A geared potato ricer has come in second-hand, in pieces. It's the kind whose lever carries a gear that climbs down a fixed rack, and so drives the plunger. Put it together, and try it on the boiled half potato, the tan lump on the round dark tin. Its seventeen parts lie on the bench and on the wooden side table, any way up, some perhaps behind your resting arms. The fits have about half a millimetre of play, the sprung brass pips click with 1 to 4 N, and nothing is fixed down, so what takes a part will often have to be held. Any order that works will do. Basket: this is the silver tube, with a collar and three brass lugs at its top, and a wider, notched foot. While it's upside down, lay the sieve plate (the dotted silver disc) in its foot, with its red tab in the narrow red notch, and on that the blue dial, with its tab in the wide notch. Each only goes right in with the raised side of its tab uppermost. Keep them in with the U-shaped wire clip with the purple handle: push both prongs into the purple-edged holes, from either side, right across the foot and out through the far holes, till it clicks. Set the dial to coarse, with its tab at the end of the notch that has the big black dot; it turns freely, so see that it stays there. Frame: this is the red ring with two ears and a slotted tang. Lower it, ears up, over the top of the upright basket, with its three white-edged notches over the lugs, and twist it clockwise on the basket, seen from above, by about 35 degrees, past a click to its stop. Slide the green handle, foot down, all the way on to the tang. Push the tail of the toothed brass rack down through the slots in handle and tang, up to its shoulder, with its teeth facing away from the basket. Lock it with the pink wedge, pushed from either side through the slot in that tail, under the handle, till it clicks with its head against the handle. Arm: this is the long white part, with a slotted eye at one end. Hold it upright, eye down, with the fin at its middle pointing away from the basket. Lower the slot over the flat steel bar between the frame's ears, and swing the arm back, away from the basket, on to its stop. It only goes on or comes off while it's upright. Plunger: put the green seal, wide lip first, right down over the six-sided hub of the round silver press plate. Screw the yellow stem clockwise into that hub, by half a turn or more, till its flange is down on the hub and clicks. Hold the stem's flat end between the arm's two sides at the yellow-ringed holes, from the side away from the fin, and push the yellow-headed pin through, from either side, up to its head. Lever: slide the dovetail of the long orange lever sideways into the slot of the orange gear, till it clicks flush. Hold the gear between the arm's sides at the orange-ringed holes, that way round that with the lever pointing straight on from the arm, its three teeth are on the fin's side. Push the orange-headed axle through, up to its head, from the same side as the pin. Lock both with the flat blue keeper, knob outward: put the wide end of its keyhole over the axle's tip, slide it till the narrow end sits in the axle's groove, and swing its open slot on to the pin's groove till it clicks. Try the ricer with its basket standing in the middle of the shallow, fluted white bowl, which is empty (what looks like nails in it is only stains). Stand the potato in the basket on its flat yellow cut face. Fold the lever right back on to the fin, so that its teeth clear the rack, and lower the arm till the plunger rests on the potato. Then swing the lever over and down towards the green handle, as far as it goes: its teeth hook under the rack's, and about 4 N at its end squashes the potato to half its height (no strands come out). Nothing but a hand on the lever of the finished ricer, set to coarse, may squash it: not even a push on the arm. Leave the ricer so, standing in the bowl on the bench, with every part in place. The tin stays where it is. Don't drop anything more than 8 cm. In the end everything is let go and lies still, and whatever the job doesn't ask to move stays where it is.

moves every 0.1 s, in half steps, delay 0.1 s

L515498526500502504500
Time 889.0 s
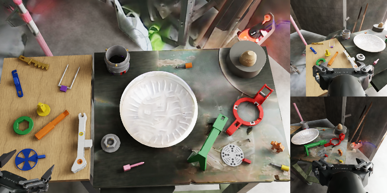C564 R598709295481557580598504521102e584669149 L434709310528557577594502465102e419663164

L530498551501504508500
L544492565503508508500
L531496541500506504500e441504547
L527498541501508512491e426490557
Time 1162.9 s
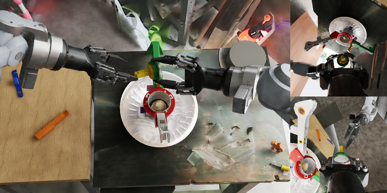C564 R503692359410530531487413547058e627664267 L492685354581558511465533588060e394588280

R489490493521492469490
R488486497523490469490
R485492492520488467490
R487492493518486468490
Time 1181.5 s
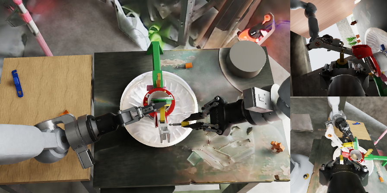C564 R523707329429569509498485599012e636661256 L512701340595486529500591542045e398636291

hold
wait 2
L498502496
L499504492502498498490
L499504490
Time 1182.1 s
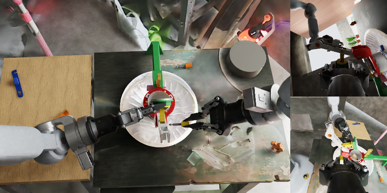C564 R523707329429569509498485599012e636661256 L512702339594486529501590543044e398636291

L501506492
L501502492
L501502492500498498490
L502500496
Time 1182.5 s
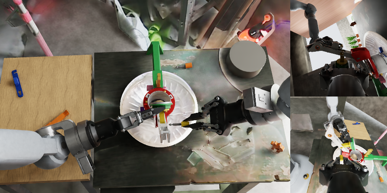C564 R523707329429569509498485599012e636661256 L512703338594485530501590543044e398637290

hold
hold
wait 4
R496498502500498500490
R495498505502496498490
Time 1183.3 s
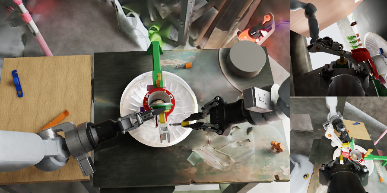C564 R522707329429569509497485599012e636661256 L512703337594485531501591542045e398638290

R496500502
hold
hold
hold
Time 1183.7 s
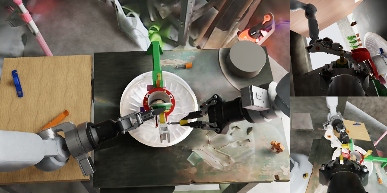C564 R522707330429570508496484599012e635661258 L512703337594485531501591542044e398638290

R498502498500502500490
R494500497
R490500497
R488500497
R486500500
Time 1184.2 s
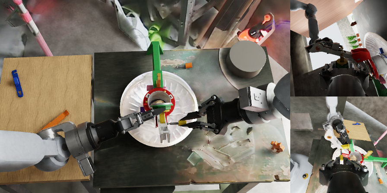C564 R520707330429570509497484599012e635661258 L512703337594485531501591542045e398638290

R486500498
R492500499
R492500499
R490500499
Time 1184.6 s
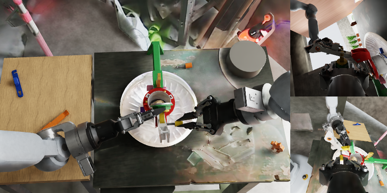C564 R518707329429570509497484599012e634662259 L512703338594484531501591542045e398638290

R486500500e499492510
R486500500e499490512
R494500501
hold
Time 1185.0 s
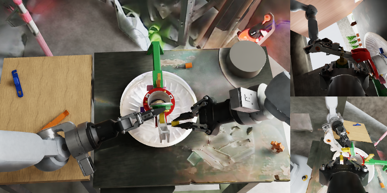C564 R516707329429570509497484599012e634661260 L512703338594484531501591542045e398638290

hold
hold
R494498499
R490500499
R488500499
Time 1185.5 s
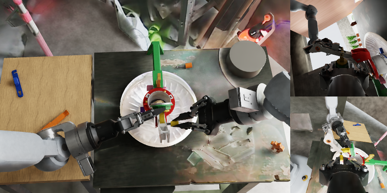C564 R515707329429570509497484599012e633661261 L512703338594484531501591542045e398638290

R488500499
R488500499
R488500499
R492498501e501492508
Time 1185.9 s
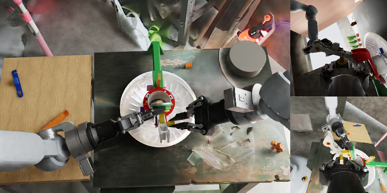C564 R513707329429570509497484599012e632661262 L512703338594484531501591542045e398638290

Re503490506
hold
hold
hold
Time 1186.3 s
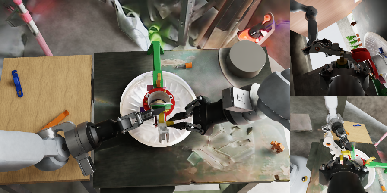C564 R513707329429570509497484599012e632661263 L512703338594485531501591543045e398638290

R498500500500500500514 L502498500500502500514
R498500500500500500511 L502498500500502500511
R500500500500500500509 L500500500500500500510
hold
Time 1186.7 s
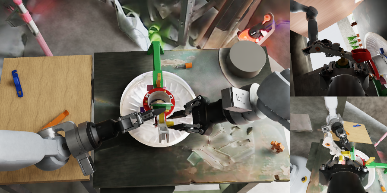C564 R513707329429570509497484599022e632661263 L512703337594484530501591542055e398638290

hold
hold
hold
R516486496 L481504494
R530472495 L462506488
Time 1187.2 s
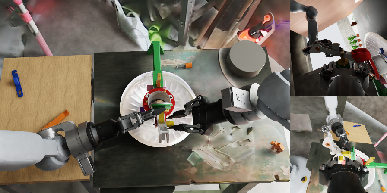C564 R513707329429570508497485599022e633659262 L511702337594484530502590543055e397637289

R548462498497506494500 L446510486501500510500
R560462497493510489500 L438510487500500518500
R544472497495506491500 L455500495499500512500
R548486498492510487500 L472498499500500518495
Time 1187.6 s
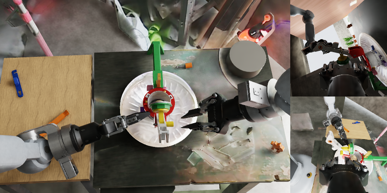C564 R523700328433574509500488599022e637654260 L500704335595492531494590543055e391631284

R564500495484516480500 L474500501501502530495
R552498498488514485500 L476494505503500522500
R550504500492512487500e528422501 L480494500502500518494e474470463
R564512495488516483500e537366504 L474502499501502524495e469468455
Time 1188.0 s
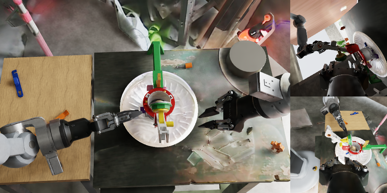C564 R532700327442581507509497600022e641645259 L496705335595508530479587544049e385623278

R575512501490516479500 L471496507501500524500
R576516499492514479505 L474498505501502522500
R576522497492514479505 L472502501501502522500
R580522499490516479500 L468502506503502524500
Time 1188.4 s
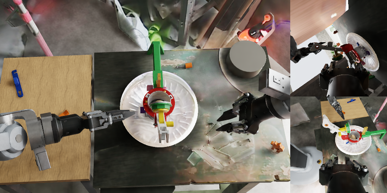C564 R546703326454588507519503598025e645623259 L489706336592524529464582545046e380617269

R578524497492518481500 L468502504501504524494
R579528501494518481500 L466502506501504524494
R576530495492516481500e486422504 L466502506501502524500
R550518498494510487500e485440508 L480500504502502514500
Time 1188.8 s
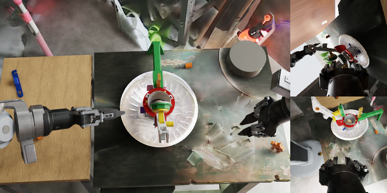C564 R561709325465594506532506595026e645608259 L482707337587541527451574546041e377614262

R550520500496510486500 L480502502502502514495
R558528497494514485500 L468510502500504520495
R570536494492518481500e476444515 L462506506501504524500
R548522498496510486500e476448517 L476504505500502516500
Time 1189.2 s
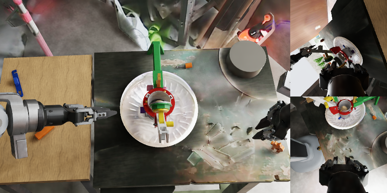C564 R571714324475597505541506591026e642599260 L477708338582552526443566548036e375613257

R548524498496510486500 L478504505500504514500
R558532497496516482500 L466512502501506522500
R564540497494518481500e467462528 L459510511501504524500
R564540497493518479500e456456539 L459512509499504524494
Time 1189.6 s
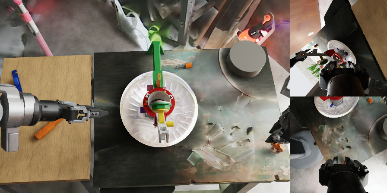C564 R581720324486599504551504586026e637592264 L471710339575562523436558550036e375613255

R566544498495520476500 L455516507499506528494
R554536496498516480500 L461512509501506524500
R528520495497506490500e467476526 L457516509499508526500
R508506497e466470522 L447524508498510534500
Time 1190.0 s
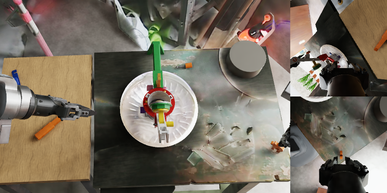C564 R590727323497600502560500580026e631587270 L463713339563575519429546553031e375610256

R504498504 L441524513498510536500
R504498502 L443526511498510536500
Re468472516 L441528511496512537500
Re456464521 L445528508494512535500e544434563
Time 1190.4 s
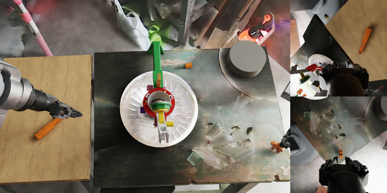C564 R590726323496600502560501580026e626583273 L452719341543589513424528559030e380604263

R508500501 L445530510494512535500e555426572
R508500499 L443530511494512537500
Re464476516 L463518508497508523500
Re452468522 L472516503496506519500
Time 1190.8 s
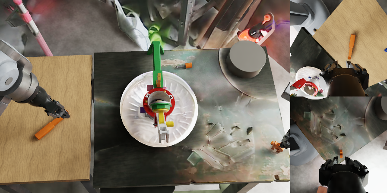C564 R590726323496600502560500580026e621579275 L443724343524597507425514564030e389593276

R506500499 L468520502494506521500e561450553
R504500498 L472518503494508521500e575442560
Re465482514 L473510507498506516500
Re458480517 L480508504497504512500
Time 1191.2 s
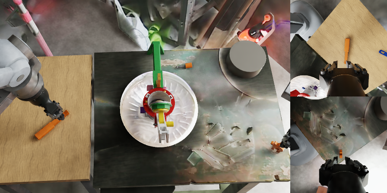C564 R590726324497600502560500580026e615575278 L439727343512599503426507567030e399586284

R506500499 L482510502497504512500e550472532
L484508504497504512500e563466537
L480506504497504512500
Re471488511 L482506504499502510500
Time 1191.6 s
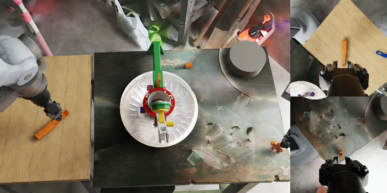C564 R591726323498600502559500580026e610573280 L436728343505600501428503569030e408582290

Re467486512 L484508502497502510500e549482526
R504498500 L486508502497504510500e562478531
L489504505499504506500
L490502499
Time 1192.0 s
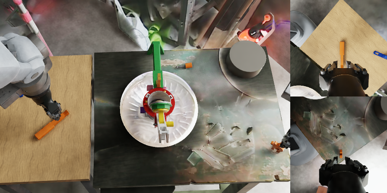C564 R591726323498600502559500580026e607572281 L435730343499600499429500571030e416579294

L494500501e510496503
L496500502e510494503
L496498504
L496498504
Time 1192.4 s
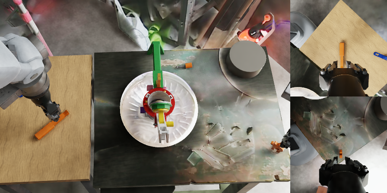C564 R591726323498600502559500580026e607572281 L434730343500600499429501571030e417579295

L496498504
L498498502
L498498502
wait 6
R500516500502502498500 L498516500
R500530500 L500528500
R496530496 L502528498502502500500
R496524500 L502522500e516508514
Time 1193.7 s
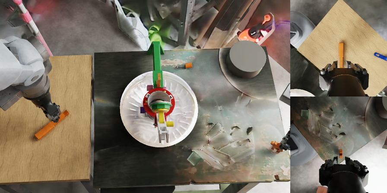C564 R591730322499600502560499580026e607574283 L434734344499600500430499571030e418581296

R497520506502502500500 L502522498e518508514
R496518504e489512513 L497520494
R496510504e489504509 L498512498
R502508504 L500510500
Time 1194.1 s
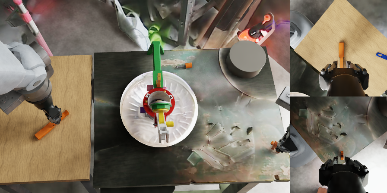C564 R590733323499600503561499579026e606577285 L434737343499600500430499571030e420582298

R502510504 L500512500
R502514504 L502514500
R500512504 L502512500
R500510504 L502510500
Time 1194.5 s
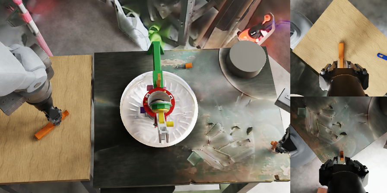C564 R591735323499600502561499579026e606578286 L434739343499600500430499571030e420583299

R498508504 L502508500
R498504504 L502506500
R499502506
R499500506502500500474 L502502502500500500470
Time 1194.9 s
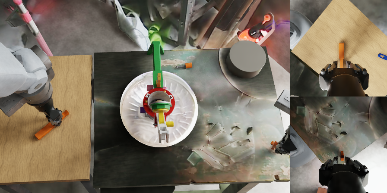C564 R591736323499600502561498579026e606579287 L434740343499600500430499571030e420584299

R498500504502500500474 L502502502500500500470
R496500504500500500484 L502500500500500500480
R496500502500500502489 L500500498500500500490
R496500502500500502489 L500500498500500500490
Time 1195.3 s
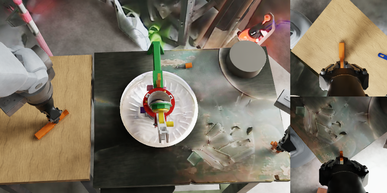C564 R591736323499600503561498579012e605579287 L434740344499600500430499571012e420584299

R498500502500500500489 L502502498500500500490
hold
R498500504
R498500504
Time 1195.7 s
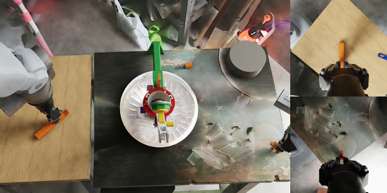C564 R591736323499600502561498579012e605578287 L434740344499600501430499571012e420584299

R498500504
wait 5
R500480500 L500478500
R500460498 L498456500
R498434500500500502490 L513428505
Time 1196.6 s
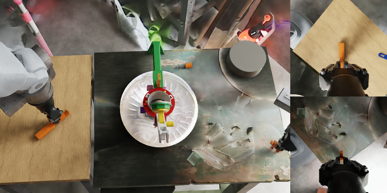C564 R590733324499600503561498579012e606576284 L434736343499600500430499571012e420581297

R498422498500498504490 L529414503
R486418502502492518490 L558414499500504498490
R474420499501488528490 L576420499500506496490
R470420501502488532490 L588428496498508496490e565442486
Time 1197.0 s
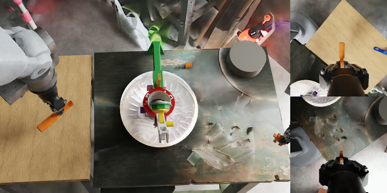C564 R587717323487599502556506582012e609567275 L445720343501600500431501572012e424570292

R464420504504488534490e559488435 L589430500500510496490e577442487
R465420508504488534490e563498436 L589434502500512496490
R457418509504488536490 L591438500497510494490
R459430511507490529490 L583450500499508494490
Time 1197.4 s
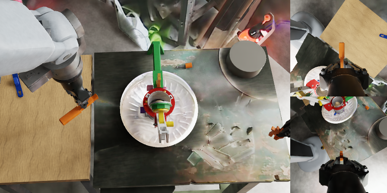C564 R578701323464593500545518587012e619565264 L464708342505600497437505577012e436562290

R467446508507492525490 L569458504499508494490e549472488
R468452504505492524490 L561462501499508494490e549476490
R485470506504496514490 L533474508
R483470506504496514490e524514483 L537476508502504498490
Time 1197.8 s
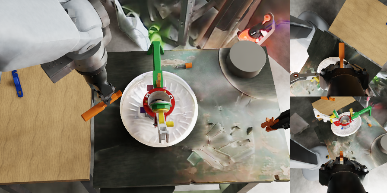C564 R573692324450587501539521590012e624567258 L476701341508600496441508580012e443558288

R472464501504492520490 L555470504500508496490
R468458504507492523490 L569464504499510494490
R482476504504496514490 L537476508502504496490
R482478504504496514490 L539478508502506496490
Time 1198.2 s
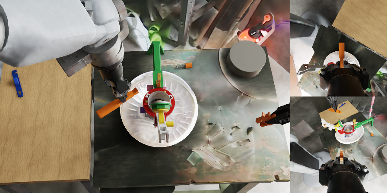C564 R568686324440580501532523592012e629569256 L487697341512599495445511583012e446556288

R472472503506492519490 L555474504499508494490
R470468501507492523490 L569468504499510492490
R482480502504496514490 L541480505500506496490
R484484502504496514490 L539482506500508496490
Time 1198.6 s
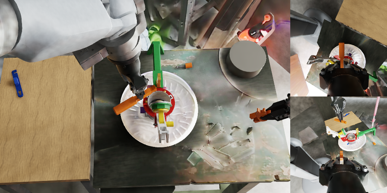C564 R563681324431572501525523594012e632573255 L498692341516598493451514586012e449556288

R476480501504494520490e526532495 L555480504499510492490
R476480501505494524490e530540495 L571474504501512490490
R486488502504496516490 L543484505501508494490
R486490504506498513490 L543486505501508494490
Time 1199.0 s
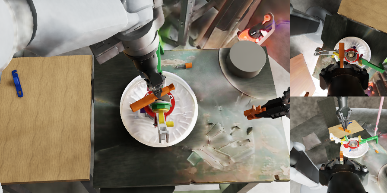C564 R559678324422563499518523595012e636578255 L509689340520597491458517589012e452557289

R480486502506496519490 L557484503501512490490
R480488500507494523490 L575480503501516488490e500518518
R490494501504496514490 L543486507501510492490e492516515
R496498500 L545488505501510490490
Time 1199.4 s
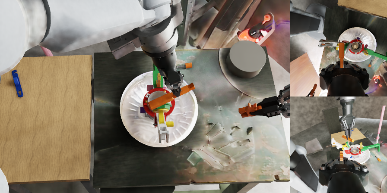C564 R556676324415553499513522597012e638582255 L520686340526596488468520592012e453559292

L559488505500514486490
L571488502500518484490
L569492506502520482490e492536531
L573496506503524477490e484546536
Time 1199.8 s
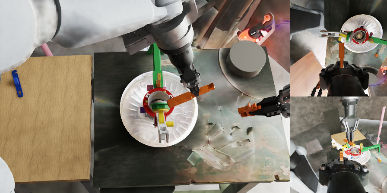C564 R556676325415553499513522597012e638583255 L532685339534593485482523596012e453563295

L549496504502516484490
L539500506502516484490
L545504507503522477490
L540510497505524475490e464558534
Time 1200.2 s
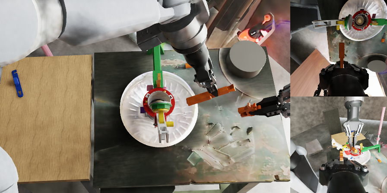C564 R556675325415553499513521597012e638583255 L543686339545587479501523597012e450571301

L529510493505522475490e453556530
L516500480502510484490
L501496472
L497488472
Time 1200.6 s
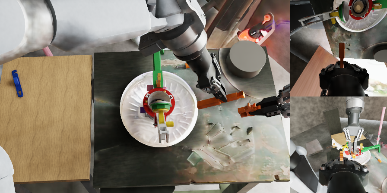C564 R556675324415553499512521597012e638583255 L547687335552582477512519597012e445578304

L496494484e478506499
L497496488e478510501
L497496490
L496496486
